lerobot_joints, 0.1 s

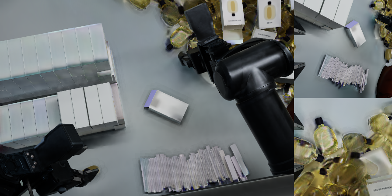R joints -11 -6 18 -92 -11 68 -6, 481 -147 33, 50 7 -86, 26 -96 7, 61. L joints 27 45 -12 -148 -9 61 -57, 225 152 165, 11 -56 -82, -94 -34 11, 48. Camera 156 33 902, 24 -4 -97, -15 -99 0
{"right_j1.pos": -10.9, "right_j2.pos": -6.5, "right_j3.pos": 17.6, "right_j4.pos": -91.8, "right_j5.pos": -10.8, "right_j6.pos": 68.3, "right_j7.pos": -6.5, "right_grip.pos": 58, "left_j1.pos": 27.1, "left_j2.pos": 44.8, "left_j3.pos": -11.9, "left_j4.pos": -148.3, "left_j5.pos": -9.4, "left_j6.pos": 61.2, "left_j7.pos": -57.3, "left_grip.pos": 45}

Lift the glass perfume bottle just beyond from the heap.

{"right_j1.pos": -9.9, "right_j2.pos": -1.0, "right_j3.pos": 12.4, "right_j4.pos": -90.5, "right_j5.pos": -15.2, "right_j6.pos": 67.2, "right_j7.pos": -17.5, "right_grip.pos": 58, "left_j1.pos": 27.1, "left_j2.pos": 44.8, "left_j3.pos": -11.9, "left_j4.pos": -148.3, "left_j5.pos": -9.4, "left_j6.pos": 61.2, "left_j7.pos": -57.3, "left_grip.pos": 45}
